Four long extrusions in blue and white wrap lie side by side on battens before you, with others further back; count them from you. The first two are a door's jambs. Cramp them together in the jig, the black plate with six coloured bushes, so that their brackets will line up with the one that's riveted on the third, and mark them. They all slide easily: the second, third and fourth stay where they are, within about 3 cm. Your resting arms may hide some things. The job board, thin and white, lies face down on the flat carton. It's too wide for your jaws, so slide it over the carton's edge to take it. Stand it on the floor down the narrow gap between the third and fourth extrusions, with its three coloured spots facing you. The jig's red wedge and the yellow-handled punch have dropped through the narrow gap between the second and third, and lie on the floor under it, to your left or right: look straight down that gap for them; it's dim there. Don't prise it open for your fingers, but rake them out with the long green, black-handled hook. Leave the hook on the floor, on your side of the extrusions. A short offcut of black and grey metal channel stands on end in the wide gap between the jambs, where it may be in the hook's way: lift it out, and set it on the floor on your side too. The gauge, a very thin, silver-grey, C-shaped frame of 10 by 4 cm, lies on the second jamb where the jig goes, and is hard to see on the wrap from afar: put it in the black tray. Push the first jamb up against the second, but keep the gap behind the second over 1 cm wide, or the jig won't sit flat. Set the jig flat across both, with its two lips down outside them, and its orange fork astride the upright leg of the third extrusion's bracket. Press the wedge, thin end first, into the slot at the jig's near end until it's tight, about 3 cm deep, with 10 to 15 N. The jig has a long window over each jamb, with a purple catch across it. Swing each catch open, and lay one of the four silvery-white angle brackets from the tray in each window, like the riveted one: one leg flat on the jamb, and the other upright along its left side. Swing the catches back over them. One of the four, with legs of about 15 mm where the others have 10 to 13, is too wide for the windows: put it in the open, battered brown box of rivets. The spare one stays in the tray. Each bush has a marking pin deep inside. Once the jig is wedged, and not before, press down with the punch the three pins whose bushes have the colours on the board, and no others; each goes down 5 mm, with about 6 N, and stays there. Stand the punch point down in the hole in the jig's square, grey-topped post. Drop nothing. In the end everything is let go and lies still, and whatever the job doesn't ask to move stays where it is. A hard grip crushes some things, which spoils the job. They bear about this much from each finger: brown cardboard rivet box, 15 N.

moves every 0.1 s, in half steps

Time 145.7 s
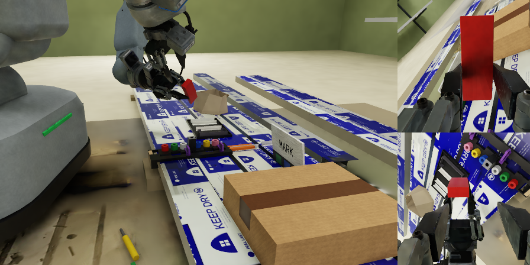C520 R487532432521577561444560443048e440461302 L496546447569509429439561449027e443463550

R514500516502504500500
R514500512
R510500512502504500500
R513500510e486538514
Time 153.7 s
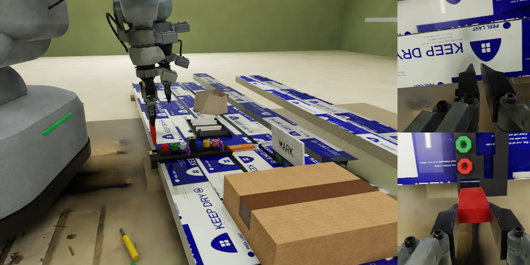C520 R467570453506600500528498404027e478474366 L474566497508599507517506402006e433444561

Re518470513 L510506516500484516492
Re520466513 L512506514500484516500
R506500499 L512504512500488510500
L513502508502494502500
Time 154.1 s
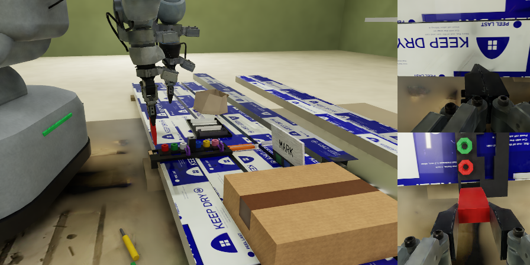C520 R468570454507600500528498404027e480471368 L474567499498600508526508404000e436445559

L506500503
L504498501
L504498499
L504498499
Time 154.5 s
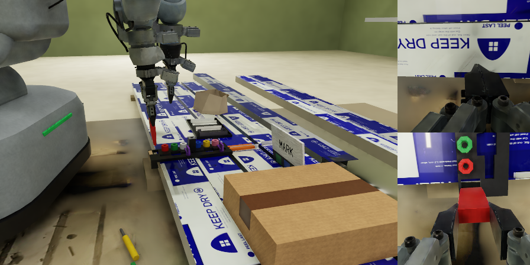C520 R467570454506600500528499404027e480471368 L474567500498600508526508404000e437445559

hold
hold
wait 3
R499504494512500504490
R500508488521500507490
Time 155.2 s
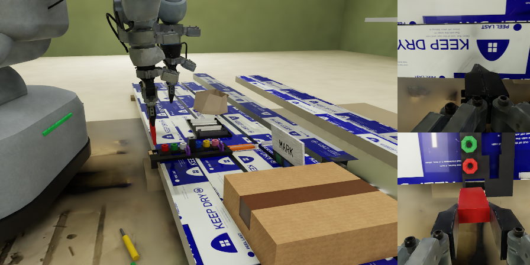C520 R468571454505600506528504404027e480470365 L475567499498600508526508404000e437445559

R503508482517500507490
R497508493510498503490
R498510498508498503490
R499512496508500503490
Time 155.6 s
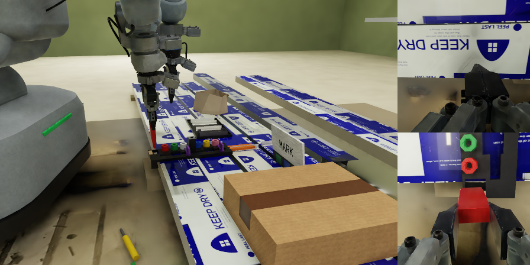C520 R468572453502599514529512405027e479470356 L475567499498600508526508404000e437445559

R502514490
R499512494504500501490e483520479
R499506496e484518483
hold
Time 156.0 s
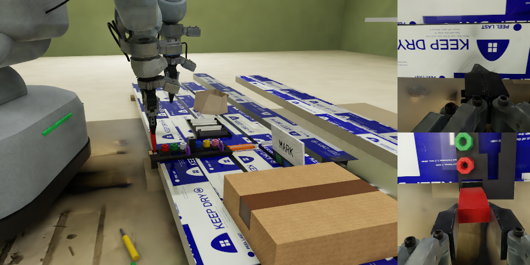C520 R468575451501599516528515405027e476473353 L475567499498600508526508404000e437445559

hold
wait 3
R500506500
R500512500
R500510500
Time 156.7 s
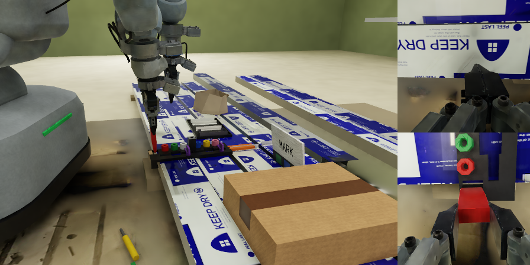C520 R468575451501599516528515405027e476474353 L475567499498600508526508404000e437445559

R500508498
R501508496
R498512500492498499490e493518517
R498512502484498498490e498522540
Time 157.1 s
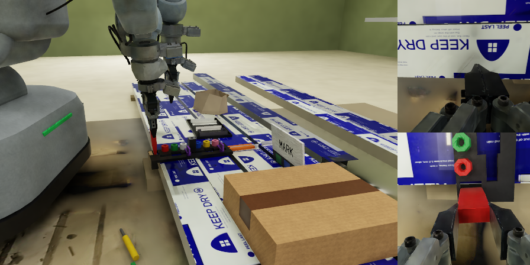C520 R468577451502599512529511405027e475475355 L475567499498600508526508404000e437445559

R496508514483500495490
R498508514483502495490
R497508510486500498490
R497512506492500499490
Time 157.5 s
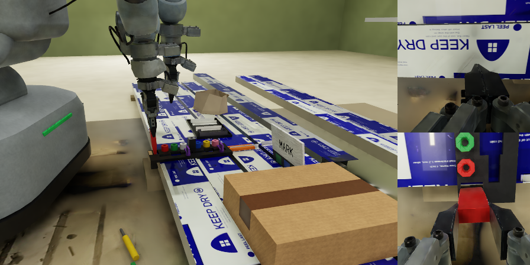C520 R468578453505600503529501404027e476477364 L475567499498600508526508404000e437445559

R500514502494500497490
R498510500
R498510500
R498514500e504496511
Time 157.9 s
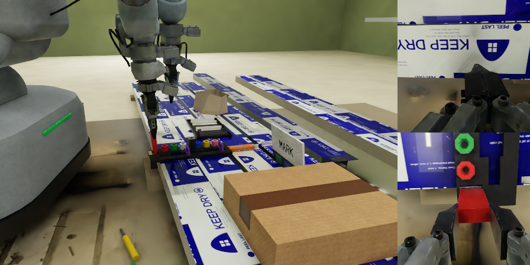C520 R468580453506600501529499404027e476478366 L475567499498600508526508404000e437445559

R498516500e504496513
R498514500
R498514500
R498516498498502502490
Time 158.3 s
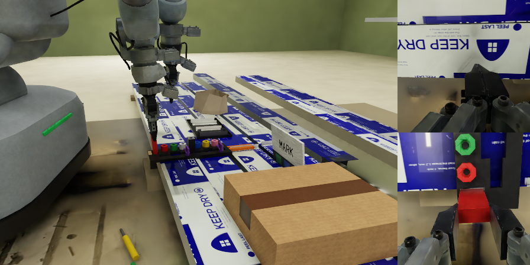C520 R468582453506600501529499404027e476478368 L475567499498600508526508404000e437445559

R498518498
R498520498
R498520498498502500490
R499520496
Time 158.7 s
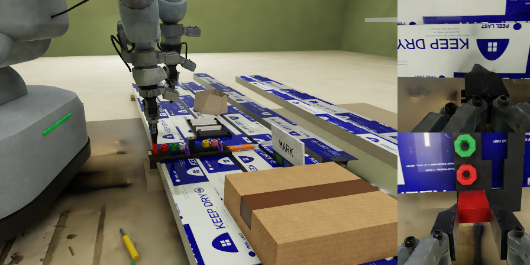C520 R468583454506600500528498404028e476478369 L475567499498600508526508404000e437445559

R500500500
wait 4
R500504500502498500490
R500504500
R500504500
R500504500
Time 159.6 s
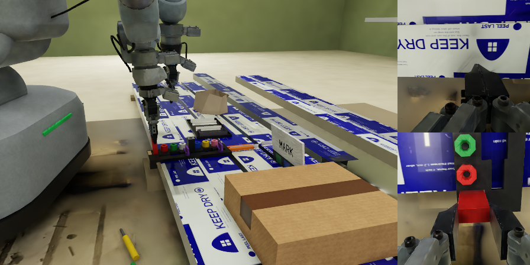C520 R468583454506600500528498404028e476478369 L475567499498600508526508404000e437445559

R501510496494508499490
R499510494492512499490
R499510492494508499490
R502508490498500502490
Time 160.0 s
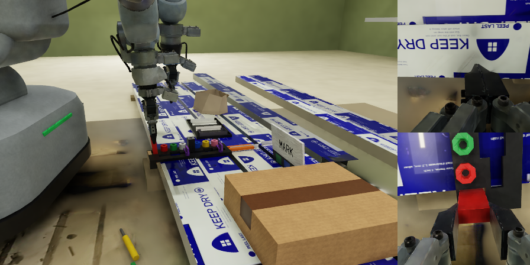C520 R468584454506600497524495403028e475479371 L475567499498600508526508404000e437445559

R502506490500496502490
R501506492
R501506492
R501508492498502502490
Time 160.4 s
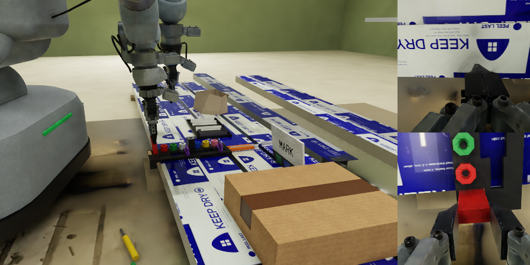C520 R468584454505600497525496403028e476479371 L475567499498600508526508404000e437445559

R501510492497504504490
R501510492
R501508492
R501506492498498500490
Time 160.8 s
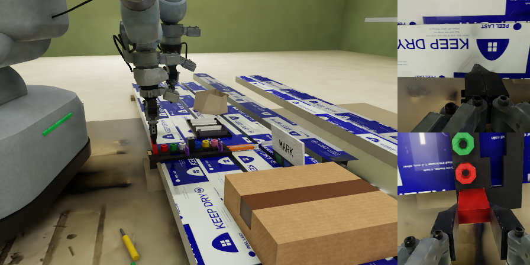C520 R468584454504600497525496403028e476479371 L475567499498600508526508404000e437445559

R501506492
R501506492
R501508492
R501510492
R500500500500500500490
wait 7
R500500500500500500518
R500500500500500500518
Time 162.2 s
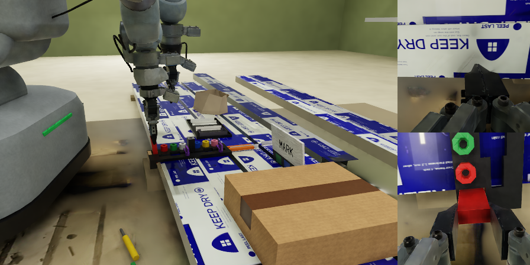C520 R468584454504600497525496403034e476479371 L475567499498600508526508404000e437445559

R500500500500500500515
R500500500500500500505
hold
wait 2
R500470500
